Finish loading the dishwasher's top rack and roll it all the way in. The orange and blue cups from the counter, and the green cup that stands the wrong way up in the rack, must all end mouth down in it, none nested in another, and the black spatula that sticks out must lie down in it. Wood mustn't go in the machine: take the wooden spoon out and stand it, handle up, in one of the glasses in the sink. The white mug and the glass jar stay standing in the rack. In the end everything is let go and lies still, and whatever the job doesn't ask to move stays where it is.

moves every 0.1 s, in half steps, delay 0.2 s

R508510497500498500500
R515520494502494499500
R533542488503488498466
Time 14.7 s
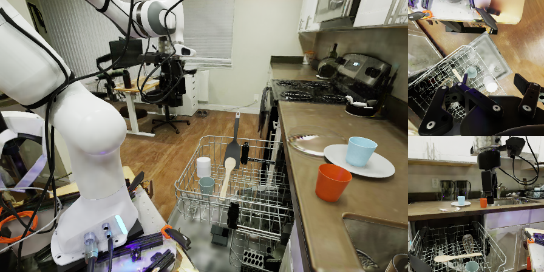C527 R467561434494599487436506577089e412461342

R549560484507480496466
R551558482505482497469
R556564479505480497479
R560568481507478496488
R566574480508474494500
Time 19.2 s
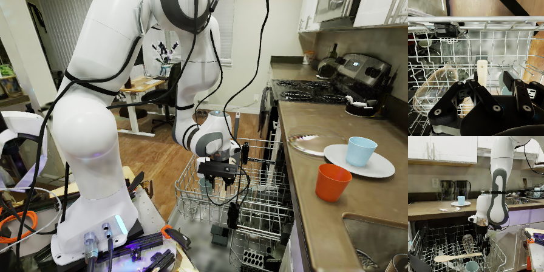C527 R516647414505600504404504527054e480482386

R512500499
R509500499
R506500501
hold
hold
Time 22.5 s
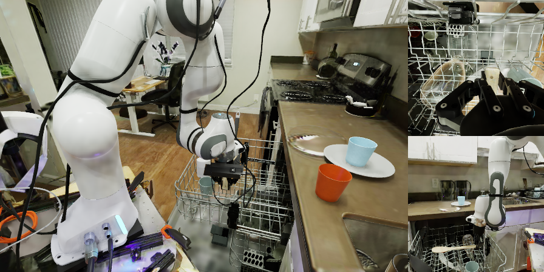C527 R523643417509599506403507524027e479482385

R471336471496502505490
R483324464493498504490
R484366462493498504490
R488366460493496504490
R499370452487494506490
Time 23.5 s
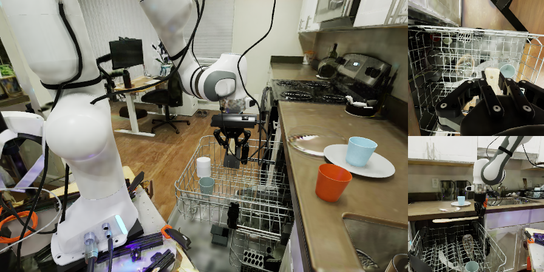C527 R528595409504600496402505517027e445460362

R558352436473484511490
R558356436473484511490
R562366427473484511490
R565374417471484510490
R559398416474488508490
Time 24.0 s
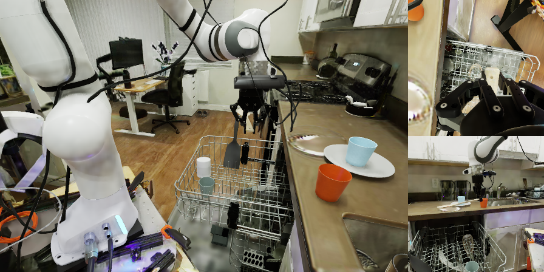C527 R540568398502598481400503506027e439459359

R556422419477490508490
R552440424478492507490
R537460441484494508490
R537462444486496507490
R538458438483494507490
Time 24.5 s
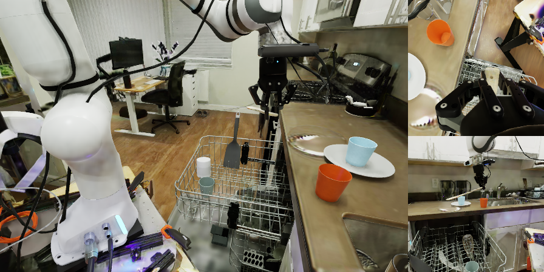C527 R551553384503595468400503499027e442459358

R542450430482494505490
R533458442485496506490
R533456439485496506490
R536454435485496506490
R543450428482496505490
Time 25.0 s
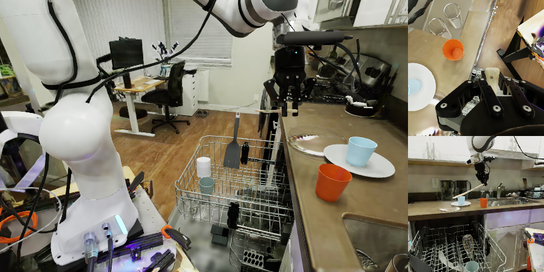C527 R559546374505592460400503495027e445459359

R535458440485496506490
R536456439485496506490
R537454437485496506490
R541450431485496506490
R533456442487498506490
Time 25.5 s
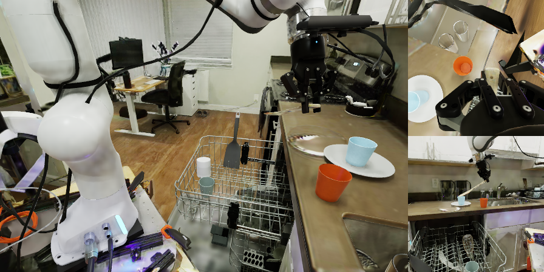C527 R567539363507588452401503490027e449460359

R529460447487498506490
R525464452487498506490
R521468457487498506490
R517470462490500507490
R514474467492500506490
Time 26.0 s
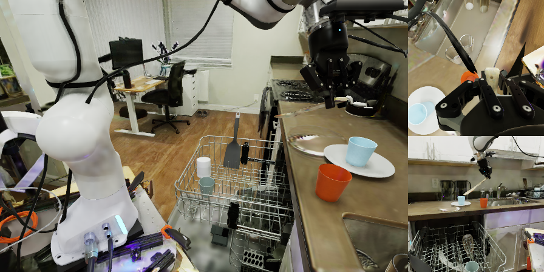C527 R574533354509584446401502487027e452461359

R510476472493500504490
R504482478494502506490
R501484480496502505490
R501484480494502506490
R502482477494502506490
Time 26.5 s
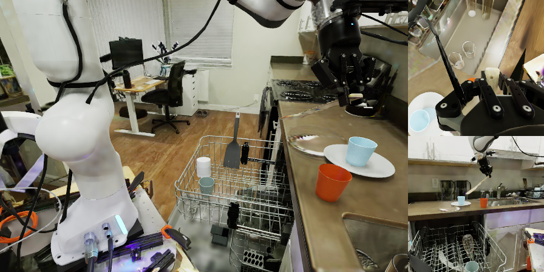C527 R577531350510582444401502485027e454461359

R503480476494502506490
R503482479496502505490
R499484484496502505490
R495488486496502505490
R493490490496502505490
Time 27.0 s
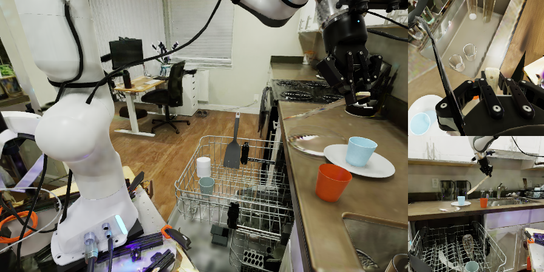C527 R578529348510581443401502485027e455462359

R493490490499502506490
R492490491499502506490
R493492493
R496494498
hold
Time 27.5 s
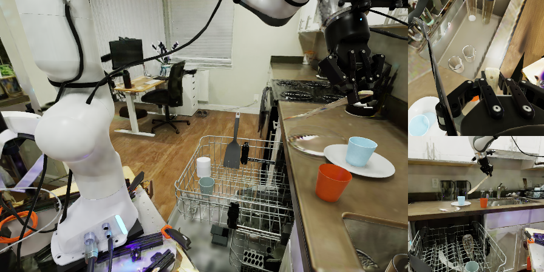C527 R578528346509581442401500485027e455462359

hold
R499502503
hold
hold
hold
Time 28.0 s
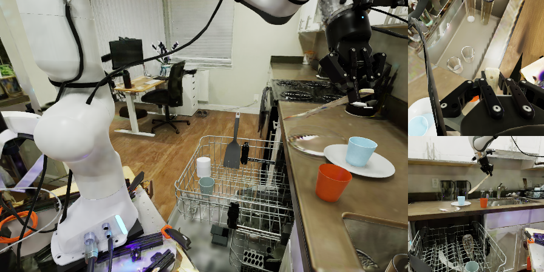C527 R578528346508581441401499485027e456462359

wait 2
R504498492499500498490
R511496481496498498490
R525490454489494495490
R538484431486488493490
R542484430484488491490
R549484426483486490490
R551486422481484489490
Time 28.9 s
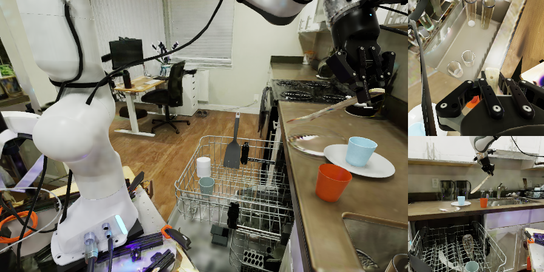C527 R580526339510578438401499483027e456462358

R555484417478482489490
R544490436483484490490
R541492436484484491490
R543490432482482491490
R548486421481480489490
